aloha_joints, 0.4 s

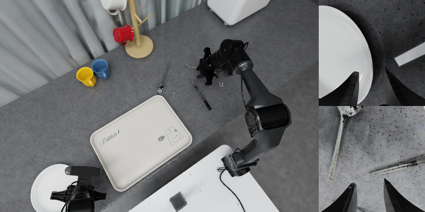R joints -18 103 -90 17 71 100, 397 -391 68, 28 14 -95, -81 56 -16, 29. L joints -24 73 -52 25 59 7, 259 277 65, 34 31 -89, -55 -70 -46, 31. Camera 151 -4 756, 29 -19 -94, -56 -83 -1
[-0.412, 1.280, -0.904, 0.432, 1.035, 0.119, 0.31, -0.320, 1.800, -1.574, 0.303, 1.232, 1.741, 0.29]

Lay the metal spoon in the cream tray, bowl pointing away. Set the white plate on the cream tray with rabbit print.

[-0.413, 1.283, -0.895, 0.471, 1.072, 0.126, 0.32, -0.442, 1.875, -1.678, 0.330, 1.238, 2.038, 0.30]
